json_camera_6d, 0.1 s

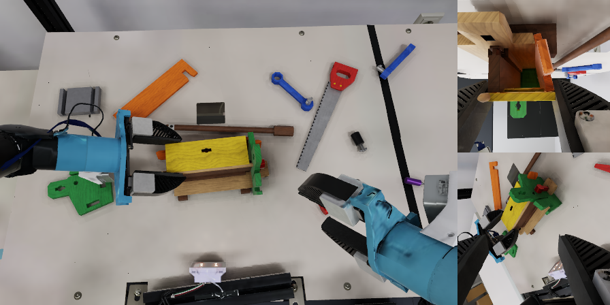R 120 73 415, -50 -25 83, 50 70 51, 73. L -95 12 582, 86 7 50, -12 -94 33, 60. Camera 619, 0 -34 -94
{"right": {"position": [0.120, 0.073, 0.415], "rotation": [0.709, -0.669, 0.223, 0.497, 0.698, 0.515], "gripper": 0.073}, "left": {"position": [-0.095, 0.012, 0.582], "rotation": [-0.492, 0.346, 0.799, -0.116, -0.936, 0.334], "gripper": 0.060}}

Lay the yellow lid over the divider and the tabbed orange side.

{"right": {"position": [0.120, 0.073, 0.415], "rotation": [0.709, -0.669, 0.223, 0.497, 0.698, 0.515], "gripper": 0.073}, "left": {"position": [-0.088, 0.011, 0.583], "rotation": [-0.492, 0.349, 0.798, -0.115, -0.934, 0.338], "gripper": 0.018}}
